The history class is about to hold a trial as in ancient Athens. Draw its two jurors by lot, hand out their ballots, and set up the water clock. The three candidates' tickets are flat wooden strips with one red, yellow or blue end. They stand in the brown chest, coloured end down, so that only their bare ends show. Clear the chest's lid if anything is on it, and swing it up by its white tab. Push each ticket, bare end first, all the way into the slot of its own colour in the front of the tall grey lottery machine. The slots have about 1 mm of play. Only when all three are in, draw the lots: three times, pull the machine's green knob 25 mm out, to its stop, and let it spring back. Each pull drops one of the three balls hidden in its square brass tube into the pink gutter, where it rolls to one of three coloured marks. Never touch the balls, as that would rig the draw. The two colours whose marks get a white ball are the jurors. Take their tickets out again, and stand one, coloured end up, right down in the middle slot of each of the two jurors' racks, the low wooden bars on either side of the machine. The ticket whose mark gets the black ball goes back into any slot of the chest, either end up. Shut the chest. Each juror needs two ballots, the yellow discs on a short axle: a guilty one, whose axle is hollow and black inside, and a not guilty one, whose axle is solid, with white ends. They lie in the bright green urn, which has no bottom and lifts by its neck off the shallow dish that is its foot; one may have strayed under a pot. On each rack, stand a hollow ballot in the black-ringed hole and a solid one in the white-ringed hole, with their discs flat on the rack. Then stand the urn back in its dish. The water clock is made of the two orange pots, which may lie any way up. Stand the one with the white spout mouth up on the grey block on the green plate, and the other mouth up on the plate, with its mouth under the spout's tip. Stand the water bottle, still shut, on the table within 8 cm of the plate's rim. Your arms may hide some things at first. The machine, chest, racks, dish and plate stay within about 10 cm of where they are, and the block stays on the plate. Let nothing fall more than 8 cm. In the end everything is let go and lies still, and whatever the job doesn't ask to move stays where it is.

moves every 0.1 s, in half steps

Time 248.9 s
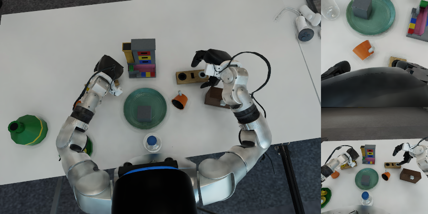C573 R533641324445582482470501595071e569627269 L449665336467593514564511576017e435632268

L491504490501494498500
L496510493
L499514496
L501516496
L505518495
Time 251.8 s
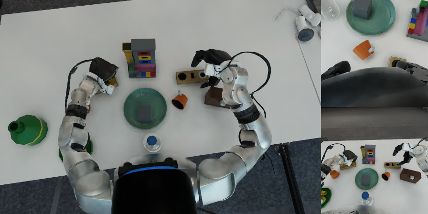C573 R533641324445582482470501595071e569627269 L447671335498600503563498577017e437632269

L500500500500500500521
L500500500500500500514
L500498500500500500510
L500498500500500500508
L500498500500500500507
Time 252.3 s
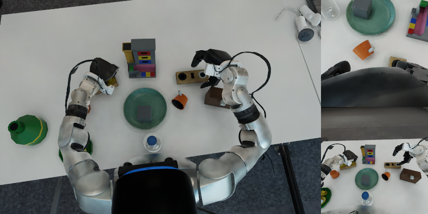C573 R533641324445582482470501595071e569627269 L447671335498600503564499577026e436632269

L500500500500500500506
L500500500500500500506
L500476498500500500505
L501454496500500498505
L505448470503500495505
L511458444502502493505
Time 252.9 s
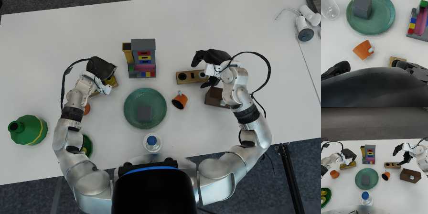C573 R533641324445582482470501595071e569627269 L446666331498600501563500578027e433631265

L514464441505504495505
L519460442507506494505
L513462435507504494505
L507466436507502494505
L501464438507500494505
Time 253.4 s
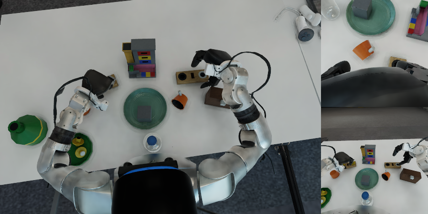C573 R533641324445582482470501595071e569627269 L448661317501600503565497576027e424633252

L492466434505498497505
L487468439505498497505
L481470441505498497505
L471470441504494499505
L470472446504494499505
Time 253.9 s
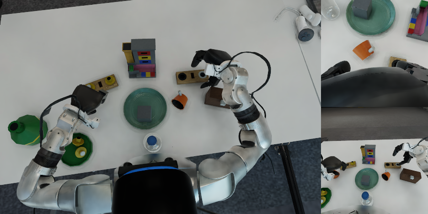C573 R533641324445582482470501595071e569627269 L443656300502600501562498578027e419626236

L469472448506494500505
L466476445507492502505
L467476449509494504505
L470480452514492507505
L466492447515490513505
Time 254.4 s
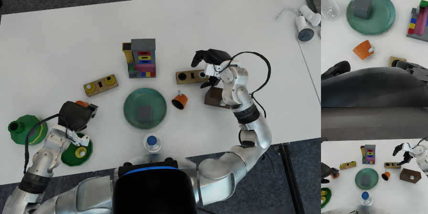C573 R533641324445582482470501595071e569627269 L436655286502600502556497583027e420619220

L467498449515490517505
L469508448516492523505
L471522443514490525505
L473530443512490524505
L480532443510488524505
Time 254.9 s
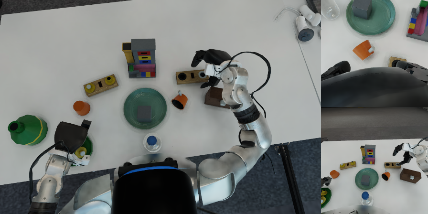C573 R533641324445582482470501595071e569627269 L431658275491599512549494587027e428623204

L484532444506488523505
L491534447503488520505
L494526458502492516505
L500524465499492515505
L502522468497490513505
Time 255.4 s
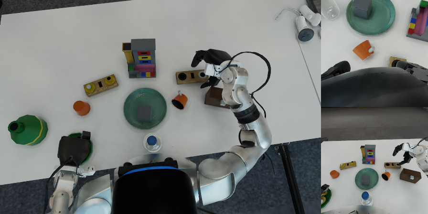C573 R533641324445582482470501595071e569627269 L429664266477596516542495591027e438625196

L505522470495490512505
L503518472494492508505
L503518472494492508505
L503516472493492506505e531504484
L504516474495494505505
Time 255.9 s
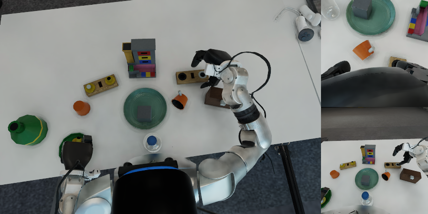C573 R533641324445582482470501595071e569627269 L429666263471594514535497593027e444628193

L506516474493494506505
L505514478493498506505
L504510483495498503505
L505506486494500501505
L505506486494500500505
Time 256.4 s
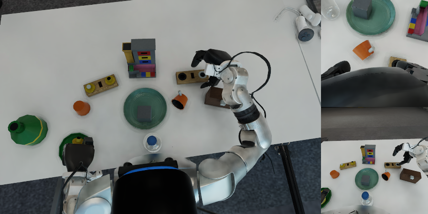C573 R533641324445582482470501595071e569627269 L429668261468594513534498594027e447629192

L505506486494500500505
L502508485494500500505
L502506491496500499505
L501502496498500500505
L501502498500500500505
